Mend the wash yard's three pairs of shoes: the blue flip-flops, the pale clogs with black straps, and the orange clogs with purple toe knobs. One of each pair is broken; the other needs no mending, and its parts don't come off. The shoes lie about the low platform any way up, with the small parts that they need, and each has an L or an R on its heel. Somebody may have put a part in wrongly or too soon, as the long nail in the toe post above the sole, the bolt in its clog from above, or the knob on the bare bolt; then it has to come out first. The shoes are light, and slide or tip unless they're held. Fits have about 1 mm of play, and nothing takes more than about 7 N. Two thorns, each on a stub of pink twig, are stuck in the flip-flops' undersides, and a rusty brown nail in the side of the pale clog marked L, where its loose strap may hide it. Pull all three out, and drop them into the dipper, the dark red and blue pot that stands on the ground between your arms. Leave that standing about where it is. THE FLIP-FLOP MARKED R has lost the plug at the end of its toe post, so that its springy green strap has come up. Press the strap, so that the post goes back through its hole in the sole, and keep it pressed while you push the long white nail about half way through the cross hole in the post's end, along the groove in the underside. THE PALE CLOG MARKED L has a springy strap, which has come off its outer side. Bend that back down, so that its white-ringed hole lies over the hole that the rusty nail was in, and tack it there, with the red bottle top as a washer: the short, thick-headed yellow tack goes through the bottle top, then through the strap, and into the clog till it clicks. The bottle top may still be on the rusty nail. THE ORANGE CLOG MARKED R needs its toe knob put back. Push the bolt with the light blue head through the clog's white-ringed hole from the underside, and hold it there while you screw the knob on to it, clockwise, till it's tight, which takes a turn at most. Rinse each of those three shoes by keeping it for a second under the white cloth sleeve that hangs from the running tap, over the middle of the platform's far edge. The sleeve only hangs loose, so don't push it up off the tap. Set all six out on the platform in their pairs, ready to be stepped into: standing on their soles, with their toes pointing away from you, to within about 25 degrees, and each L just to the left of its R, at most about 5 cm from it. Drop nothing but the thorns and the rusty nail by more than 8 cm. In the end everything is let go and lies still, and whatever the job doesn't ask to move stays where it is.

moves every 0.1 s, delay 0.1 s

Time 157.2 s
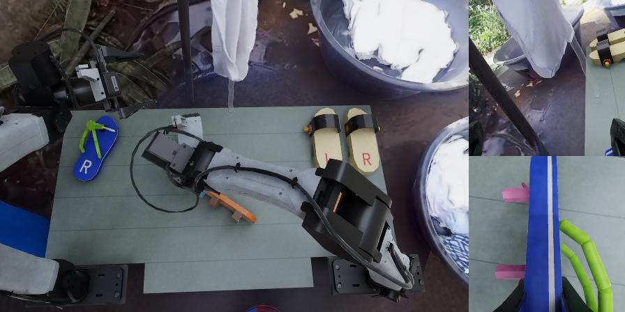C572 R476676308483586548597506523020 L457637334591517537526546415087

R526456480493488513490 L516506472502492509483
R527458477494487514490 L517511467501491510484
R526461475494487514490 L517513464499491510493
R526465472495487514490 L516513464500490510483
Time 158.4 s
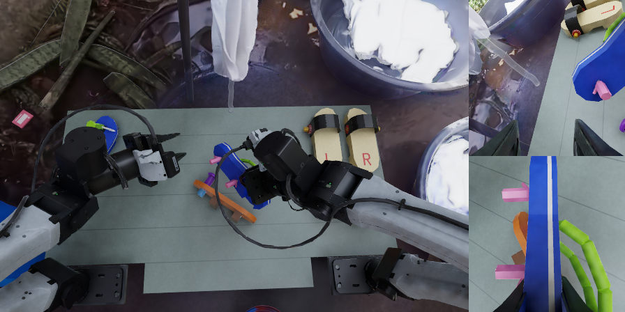C572 R507660287448582525580537546020 L474648300575541553527554420040

R511489483501494510490 L509521473499493506500
R503489491501495508490 L509520478499496505500
R498489495502496507490 L509519481498498504500
R498490496502497506490 L507518484498499503500
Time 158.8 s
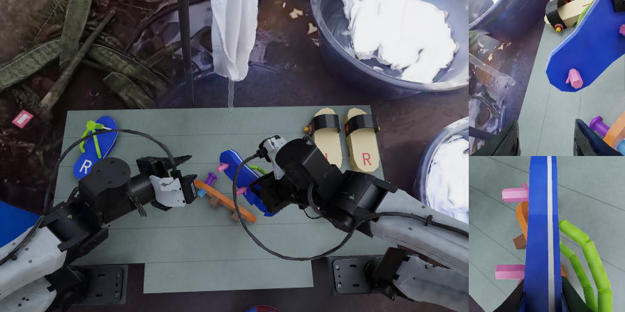C572 R510660284444580523578540549020 L479653292572545553524555420040

R498490496502498506490 L506518485498499503500
R499490496501498506490 L503516487498499502500
R499491495501498506490 L504510492
R499491495501498506490 L504506496499499500500
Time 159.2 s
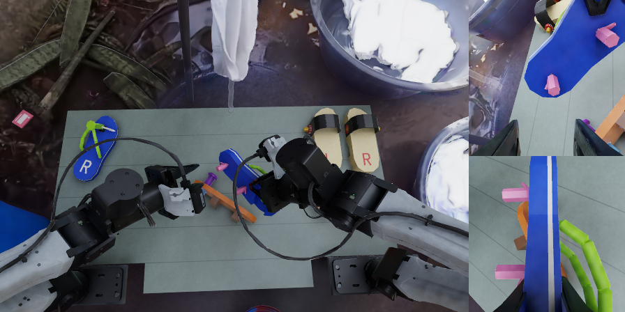C572 R510659285444579523577540549020 L482656289571547552522555419040

R499491494501498506490 L506503497
R499491495501498506490 L508500498501501498500
R499492496501498504490 L510497499
R499496497 L510495499
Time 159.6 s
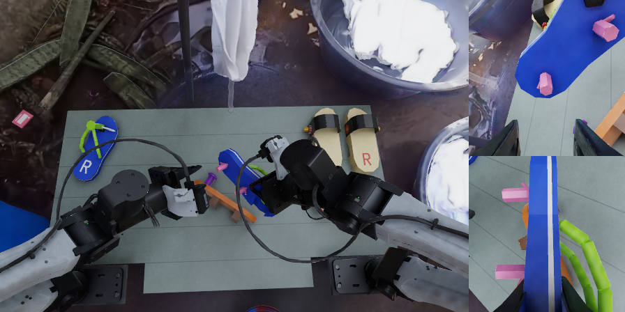C572 R510657284440577524575543550020 L483658289571548552522555419040

R500499498 L509494498
L508491499502501497500
L506493499501500497500
L505494499
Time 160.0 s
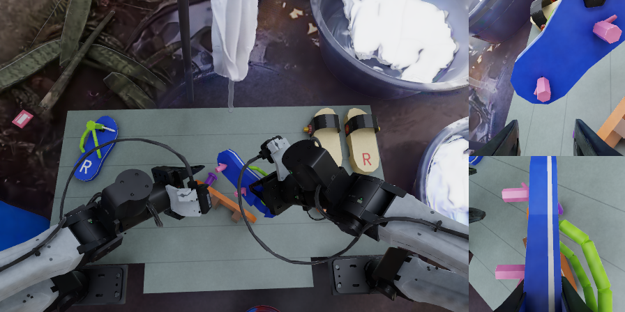C572 R510657283440576523574544551020 L484657289572547551521555419040

L504494499
L504494498
L504495499
L502496500
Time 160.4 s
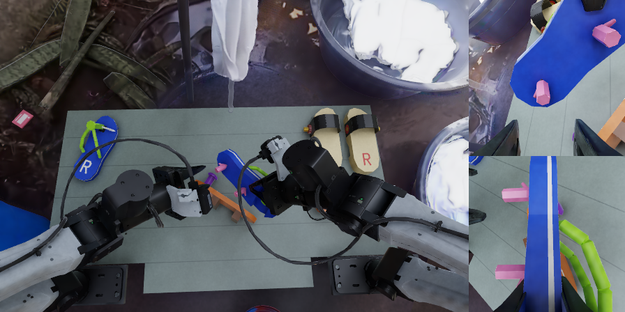C572 R510657283439576523574544551020 L485657289573546551522554419040

L501497500
L500498500
L500498500
L500498500
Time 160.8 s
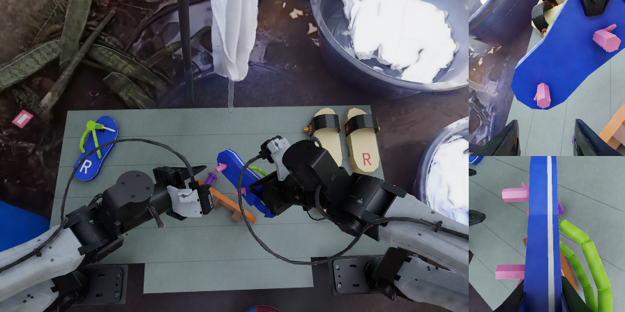C572 R510657283439576523574544551020 L485657289572546551523554419040

L500498500
L500498500
L500498500
L500498500
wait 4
L498509500498500499500
L497519500496500498500
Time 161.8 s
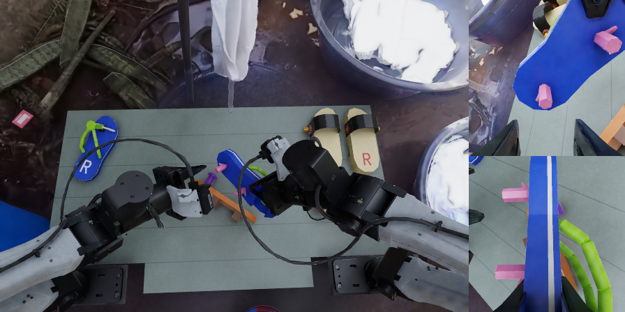C572 R510657283439576523574544551020 L486655289573544552524555420040

L499526504496499497500
L499536505495499498500
L500531506495498500500
L501525505495499502500
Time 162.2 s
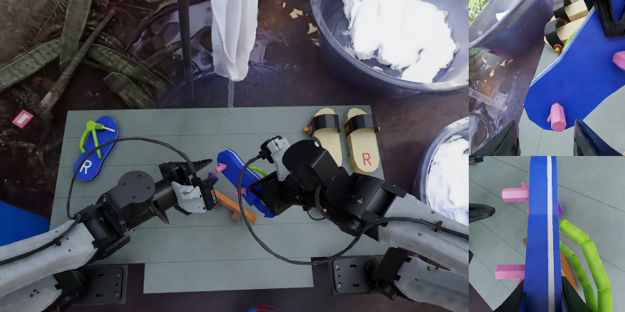C572 R510657283439576523574544551020 L490656293576536554529556422040

L502517505496499501500
L504510506498499500500
L504507507
L503507505499499501500
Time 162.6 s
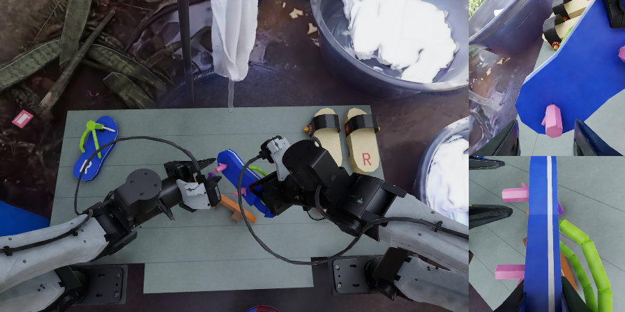C572 R510657283439576523574544551020 L491658294576536554529555422040

L503510504
L503513503
L504515503497500502500
L503513502497500502500
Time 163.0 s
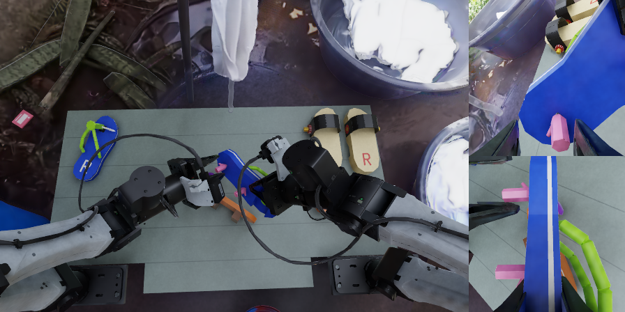C572 R510657283440576523574544551020 L493658296577535554530555422040

L502511500
L500510499
L500510499
L500510499
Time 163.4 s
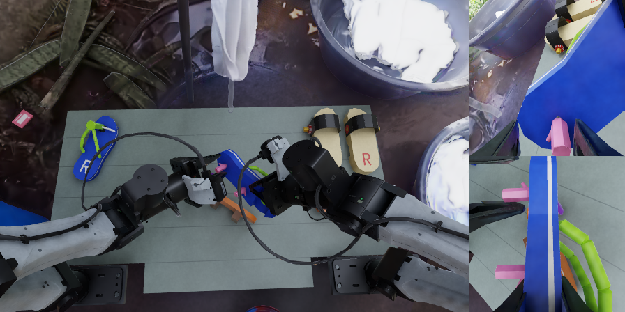C572 R510657283440576523574544551020 L493659296576535554530555422040

L500510499
L499509498
L499505499
L499503499
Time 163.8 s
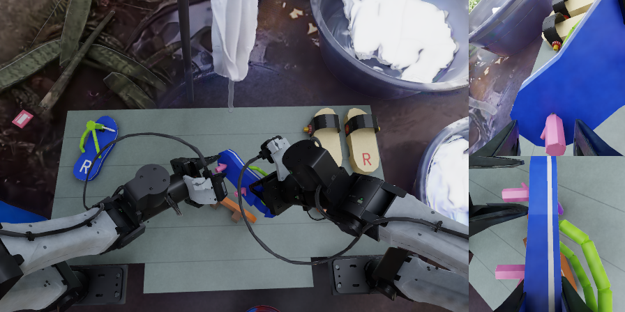C572 R510657283440576523574544551020 L493661296576537554530554421040

L499503499
L499502499
L499502499
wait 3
L499502499
hold
hold
L499502499
L499502499
hold
L499502499
hold
L499502499
hold
hold
L500500500500500500460
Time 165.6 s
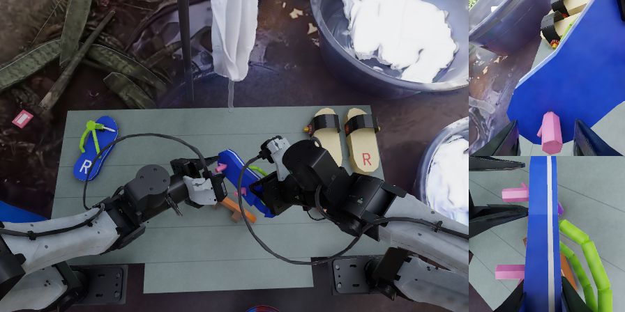C572 R510657283440576523574544551020 L493661296576537553529554421040

L500500500500500500460
L500500500500500500486
L500499500501500500489
L500499500501500500489
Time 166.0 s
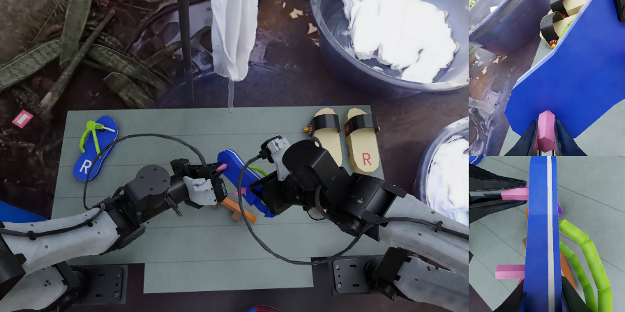C572 R510657283440576523574543551020 L493661296576537553529554421012

L500499500500500500489
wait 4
R503503504500503499490 L498500499
R506505507501506497490 L496499498
R509507508501507496490 L493502495
R512509510501508495490 L489504493499500501490
R513510511502508494490 L489503493
